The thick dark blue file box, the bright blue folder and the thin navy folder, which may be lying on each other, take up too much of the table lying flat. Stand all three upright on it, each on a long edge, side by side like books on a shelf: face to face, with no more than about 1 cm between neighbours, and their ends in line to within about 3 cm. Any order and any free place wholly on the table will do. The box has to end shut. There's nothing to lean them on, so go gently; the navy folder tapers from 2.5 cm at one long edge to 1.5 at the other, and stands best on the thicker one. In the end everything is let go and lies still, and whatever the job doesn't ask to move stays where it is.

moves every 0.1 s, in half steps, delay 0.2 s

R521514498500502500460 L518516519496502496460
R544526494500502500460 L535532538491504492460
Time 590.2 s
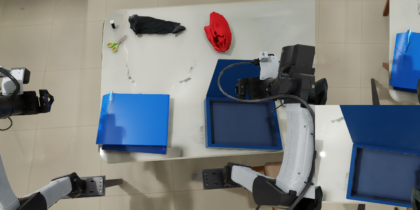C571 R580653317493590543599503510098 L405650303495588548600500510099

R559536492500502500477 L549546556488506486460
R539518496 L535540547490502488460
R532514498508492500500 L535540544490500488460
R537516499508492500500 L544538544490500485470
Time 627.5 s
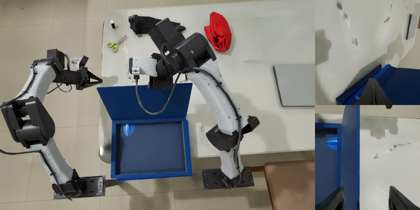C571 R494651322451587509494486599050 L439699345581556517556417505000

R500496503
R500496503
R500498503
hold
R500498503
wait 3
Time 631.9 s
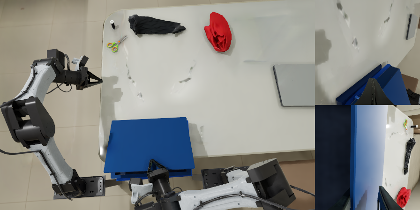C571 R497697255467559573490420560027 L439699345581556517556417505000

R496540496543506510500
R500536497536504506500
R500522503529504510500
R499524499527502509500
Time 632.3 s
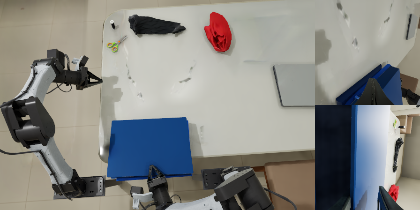C571 R497705253467547582493412548027 L439699345581556517556417505000

R500532494527500503500
R501528484526498502500
R499518475526498502500
R497504465526498502500
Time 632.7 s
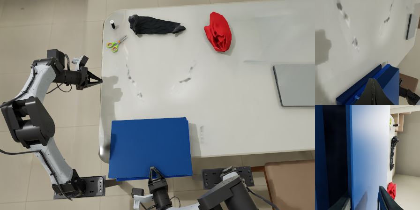C571 R497711252467540586497409541027 L439699345581556517556417505000

R500494462527498503500
R505488466527498501500
R509484473527498498500
R509484481525498496500
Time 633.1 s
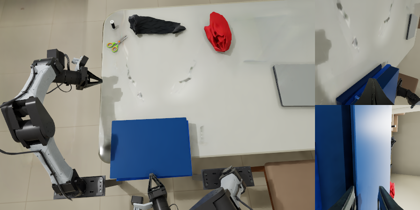C571 R496714244466534587500407537027 L439699345581556517556417505000

R510486493522498494500
R508488494522496491500
R507490493522496491500
R502492486522494491500
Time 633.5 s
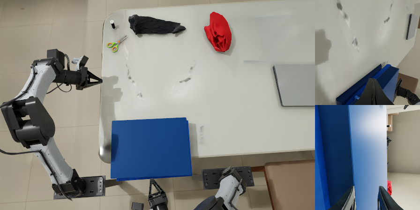C571 R497712242467530589502406533027 L439699345581556517556417505000

R504494484522494491500
R505494486521494489500
R505492491521494489500
R504494496518496490500
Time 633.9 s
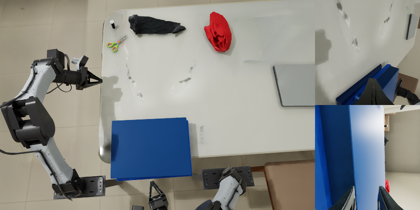C571 R497712239466527590503405530027 L439699345581556517556417505000

R503496500517496488500
R501496501517496488500
R503498503517494488500
R501498501517494488500
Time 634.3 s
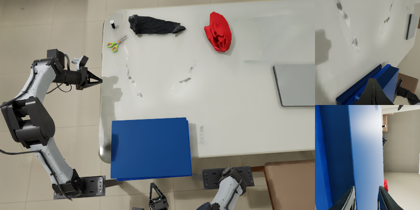C571 R497712238466526590504404529027 L439699345581556517556417505000

R501498501514494488500
R500494500511496491500
R500492500507498496500
R500494500
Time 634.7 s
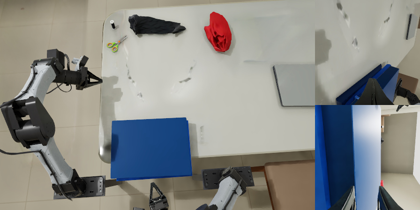C571 R497712238466523591499403524027 L439699345581556517556417505000

hold
hold
hold
hold
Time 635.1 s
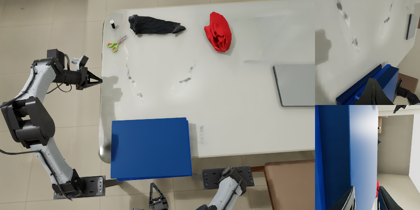C571 R497711238465521591498402522027 L439699345581556517556417505000

R501520499503500500540
R504536498507498501540
R506550500510498501540
R506552500511498502533
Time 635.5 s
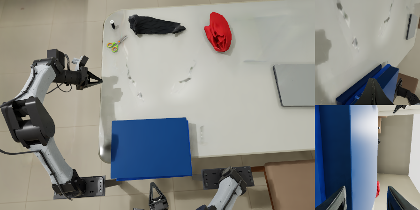C571 R497713238465520592497402520066 L439699345581556517556417505000

R504544501509500505522
R501534501507500507507
R502526504506500505500
R502512504504500504500
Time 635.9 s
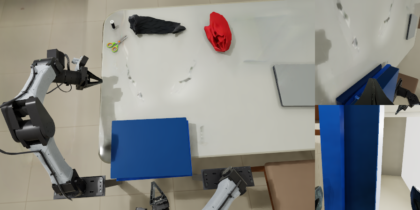C571 R498722238464514592497401514097 L439699345581556517556417505000

R502510504
R502510504503500503500
R503514506504500501500
R504518507506502500500
